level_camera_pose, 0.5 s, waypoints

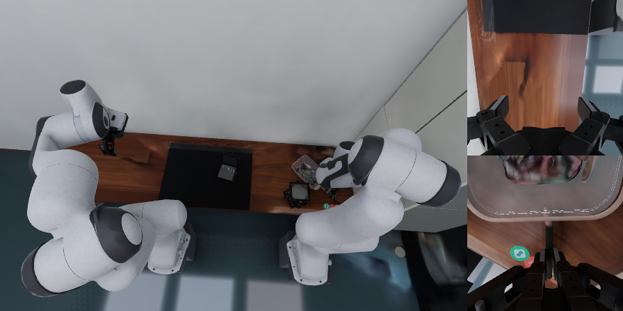R 486 1118 389, 10 95 -28, 79 9 61, 7. L -462 845 505, -2 100 1, -7 1 -100, 85. Camera 1156, 1 88 47, 100 -1 0
R622780347510595472579509561007 L384711376498600501493501400085

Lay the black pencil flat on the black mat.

R624766342509596474579509561000
